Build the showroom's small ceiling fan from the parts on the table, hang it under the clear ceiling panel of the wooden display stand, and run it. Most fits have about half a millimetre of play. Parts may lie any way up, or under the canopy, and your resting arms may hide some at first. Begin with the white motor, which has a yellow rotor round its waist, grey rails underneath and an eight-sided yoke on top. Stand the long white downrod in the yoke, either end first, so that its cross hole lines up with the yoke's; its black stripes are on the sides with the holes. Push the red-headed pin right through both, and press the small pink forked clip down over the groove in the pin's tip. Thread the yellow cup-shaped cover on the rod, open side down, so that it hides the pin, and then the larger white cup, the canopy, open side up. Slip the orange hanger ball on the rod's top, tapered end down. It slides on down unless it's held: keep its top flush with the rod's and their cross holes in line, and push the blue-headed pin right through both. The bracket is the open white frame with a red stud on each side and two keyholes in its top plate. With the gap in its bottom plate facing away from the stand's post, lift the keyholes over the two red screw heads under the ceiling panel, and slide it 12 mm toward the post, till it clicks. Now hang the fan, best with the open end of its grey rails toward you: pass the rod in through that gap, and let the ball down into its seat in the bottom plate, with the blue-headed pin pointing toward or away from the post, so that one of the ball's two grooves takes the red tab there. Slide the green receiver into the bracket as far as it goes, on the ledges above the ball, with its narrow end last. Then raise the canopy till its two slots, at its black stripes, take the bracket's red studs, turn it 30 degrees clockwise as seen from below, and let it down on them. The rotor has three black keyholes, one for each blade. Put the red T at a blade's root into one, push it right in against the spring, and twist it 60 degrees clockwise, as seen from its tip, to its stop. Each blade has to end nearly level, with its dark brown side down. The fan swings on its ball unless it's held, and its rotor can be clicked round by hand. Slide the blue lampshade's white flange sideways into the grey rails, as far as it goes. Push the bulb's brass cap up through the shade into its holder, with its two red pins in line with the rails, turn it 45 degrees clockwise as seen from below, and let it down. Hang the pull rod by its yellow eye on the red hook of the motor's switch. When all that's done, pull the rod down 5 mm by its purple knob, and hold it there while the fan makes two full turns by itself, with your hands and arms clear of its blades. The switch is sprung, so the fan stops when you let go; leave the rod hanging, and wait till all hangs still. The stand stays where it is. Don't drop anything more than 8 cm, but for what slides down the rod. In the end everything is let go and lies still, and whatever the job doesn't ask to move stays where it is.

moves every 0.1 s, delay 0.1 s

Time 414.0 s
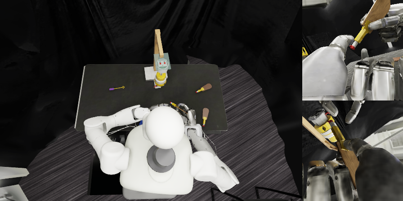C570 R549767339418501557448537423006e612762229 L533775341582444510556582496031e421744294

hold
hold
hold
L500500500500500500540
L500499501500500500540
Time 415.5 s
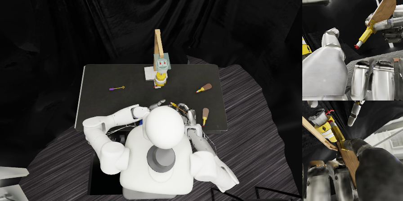C570 R549767339418501557448537423006e612762229 L531773344581444515557582493092e419743293

L479480521486492498500e483489493
L476477520483492497500e481487491
L475474518481493496500e480485490
L476471513481495496500e480484490
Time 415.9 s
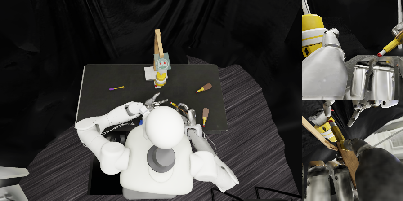C570 R549767339418501557448537423006e612762229 L522763353576447538563576482092e412738290

L478470507481497496500e480482489
L480471501481498495500e482482488
L483471496481500495500e483482488
L487472492483502495500e485483489
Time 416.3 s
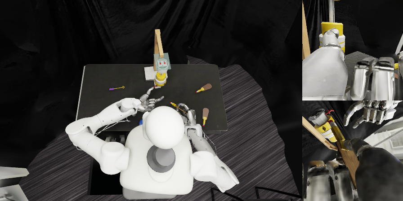C570 R549767339418501557448537423006e612762229 L513749355570455556569562464092e404730285

L491475489486503496500e488484491
L493479488488503497500e490487492
L495485491492503497500e493490494
L498492494495502498500e497495497
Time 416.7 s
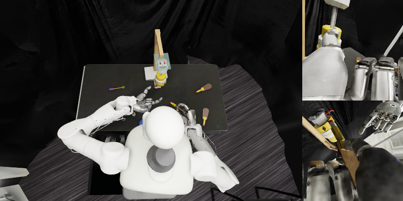C570 R549767339418501557448537423006e612762229 L509739350569462561571548449092e399724281

L500497498e499498499
hold
hold
hold
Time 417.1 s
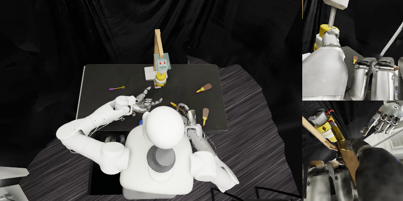C570 R549767339418501557448537423006e612762229 L509738349570463562571546447092e399724281

hold
L501500507499498500500e502504502
L504501523493493498500e509515506
L507503540486488495500e519529511
L509506548480485494500e528539512
L510512547476486493500e535543510
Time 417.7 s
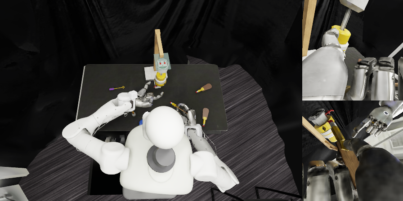C570 R549767339418501557448537423006e612762229 L510738362558471576581534452092e404732283

L510516538474490491500e538542507
L510517527475494490500e537537503
L509516516480497492500e532528500
L507510507488499495500e520517499
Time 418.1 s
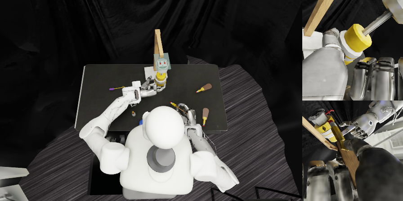C570 R549767339418501557448537423006e612762229 L513745378544495590590506456092e419748287

L503503502496500498500e508506500
hold
hold
hold
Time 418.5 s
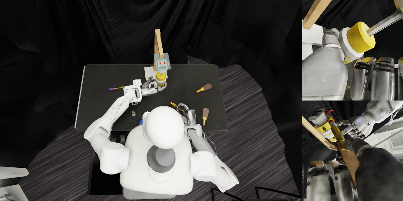C570 R549767339418501557448537423006e612762229 L514747379543500590590500457092e423751287

hold
L502502502
L503503505
L504502505
L503502505
L503502504e499495507
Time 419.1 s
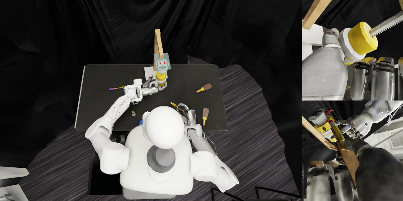C570 R549767339418501557448537423006e612762229 L515748381543500590590500457092e424752288

L503501504e498494507
L501500504
L501501503
L502501503
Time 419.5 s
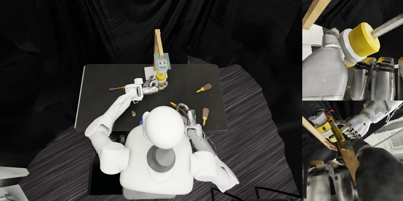C570 R549767339418501557448537423006e612762229 L516749383543500590590500457092e424750290

L502501503
L502501503
L502501503e499495506
L502501503e499494506
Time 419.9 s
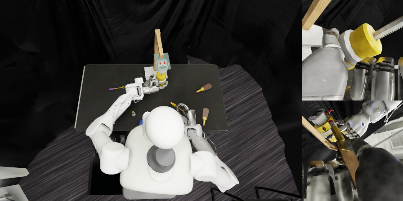C570 R549767339418501557448537423006e612762229 L517750384543500590590500457092e425750291

L501500504
L502500503
L502500502
L501501502500501500488
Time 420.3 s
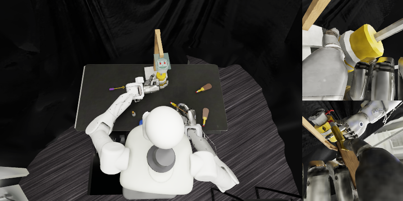C570 R549767339418501557448537423006e612762229 L517750385543500590590500457092e425749292

L501501502500501500488
L501499501500500500460
L501499500500500500460
L500500500500500500460
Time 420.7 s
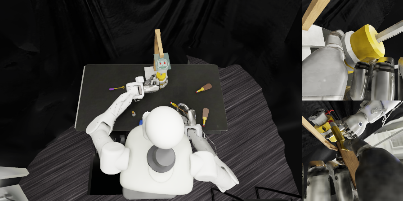C570 R549767339418501557448537423006e612762229 L517751386544501590590500456075e426749293

L500499500500500500460
L500499500500500500460
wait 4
R500499501500501502497e499501501
R500497505500501505497e497504504
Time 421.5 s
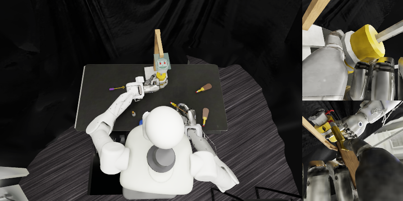C570 R549767339418500557447537423006e612762229 L517751386544501590590500456075e426749293

R501495509499501510497e495507508
R500494513498502515497e494509512
R500493517498502518497e492511517
R499492521498502520497e490512520
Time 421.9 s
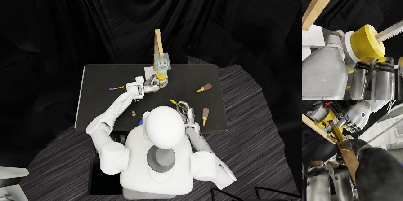C570 R549765344420487559440524424006e609765233 L517751386544501590590500456075e426749293

R499492523497503521497e489512523
R498494524496502521497e489510525
R496496525496502521497e489509527
R494498525496502520497e489508528
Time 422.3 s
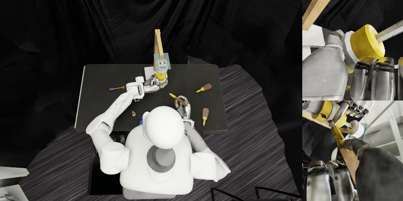C570 R548763354430467563434499425006e605769243 L517751386544501590590500456075e426749293

R492499524495501518497e489506527
R491500522495501516497e490504525
R491501519495501513497e491502523
R492501516496500510497e493501519
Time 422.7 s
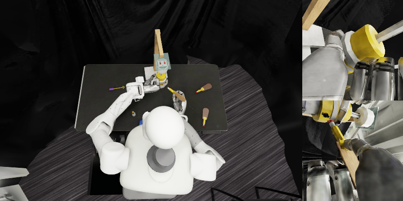C570 R544763364441456568436475428006e600772254 L517751386544501590590500456075e426749293

R494501512497500507497e495500514
R495501507498500504497e497500508
R498501502e499500503
hold
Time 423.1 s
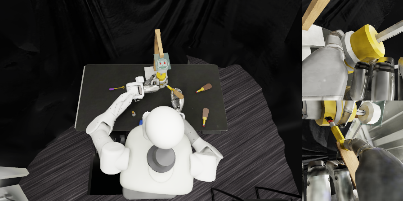C570 R541763368445453569438467429006e598772260 L517751386544501590590500456075e426749293

hold
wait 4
R499500502500500501497
R498500504499499502497
R497500503
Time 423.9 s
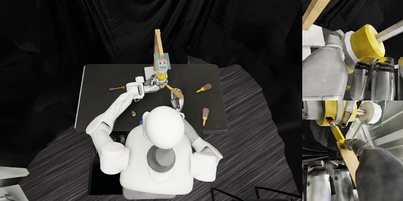C570 R541764368446453570439466429006e597772260 L517751386544501590590500456075e426749293

R497500502e486508492
R498500502e483510489
R497502502
R497501502
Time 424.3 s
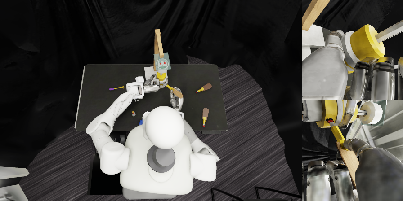C570 R540763369446453570439465429006e593774257 L517751386544501590590500456075e426749293

R498500502
R498500502e485506493
R497500502e481508490
R496501501
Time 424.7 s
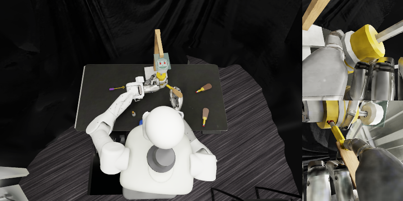C570 R539763370446453570439465429006e590776256 L517751386544501590590500456075e426749293

R497501502
R497500502
R497500502e485505495
R497501503e482505494
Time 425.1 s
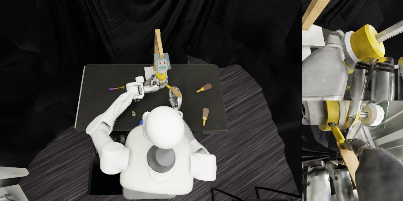C570 R538763371446453570439465429006e587777256 L517751386544501590590500456075e426749293

R496501503
R497500502
R497500502
R497500503e489503498
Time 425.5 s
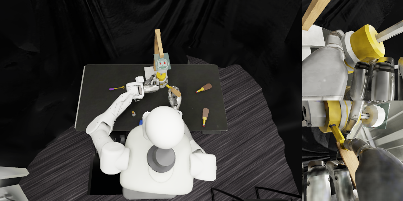C570 R537763372446453570439465429006e582778255 L517751386544501590590500456075e426749293

R497500503e487503498
R498501501
hold
hold
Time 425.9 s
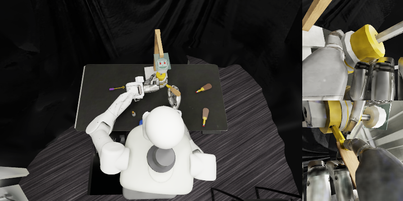C570 R536763373446453570439465429006e579779254 L517751387543501590590500457075e426749293

hold
R498501501496499505497
R498502503492498509497
R499501502489499510497
R500501500487500511497
R501501502487497510497
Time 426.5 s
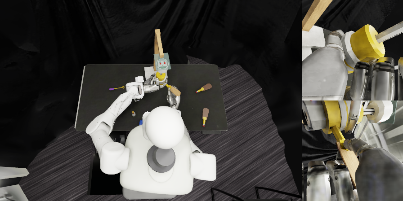C570 R536764373451456575446448434006e579779253 L517751387543501590590500457075e426749293

R502501504488494509497
R503501506489491508497e508499500
R504501507489489507497e511498502
R503501506489489507497
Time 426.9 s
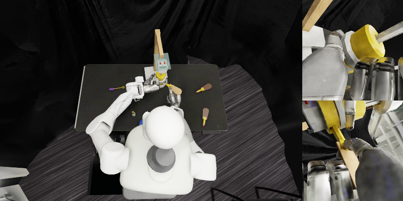C570 R537764375448464577460430441006e582778253 L517751387543501590590500457075e426749293

R503501506490490506497
R502501504494493503497
R502500504494494503497
R502500505492492505497
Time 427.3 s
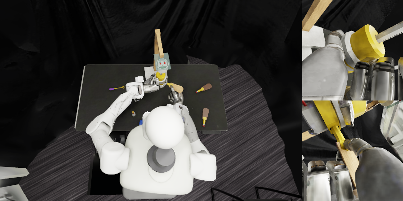C570 R538764377440470574473420446006e587777256 L517751387543501590590500457075e426749293

R501501504493493504497
R501500504493494503497
R501500504493494503497
R500500503493494502497e522488513
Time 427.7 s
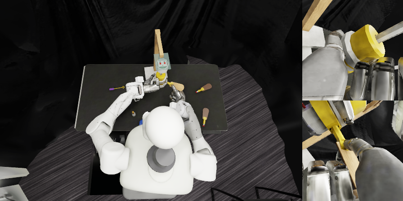C570 R539764379435475571483413453006e592774259 L517751387543501590590500457075e426749293

R500500503494495501497e525486513
R501500503495495501497
R500501503494494502497
R500501504493494503497e518486513
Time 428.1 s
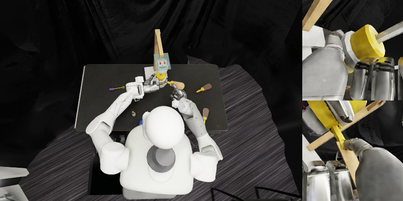C570 R540764381430480568488409461006e599770264 L517751387543501590590500457075e426749293

R500500503494495502497e521483514
R500500503493495502497
R500500504490494503497
R500500503491494503497e514484514
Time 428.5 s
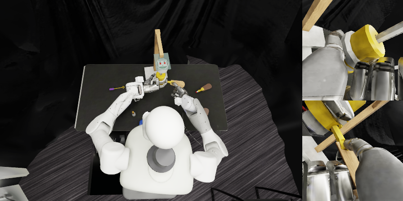C570 R540764382425485564494405471006e605764270 L517751387543501590590500457075e426749293

R501500501490497502497e519479514
R502500499487499502497
R501500499492500501497
hold
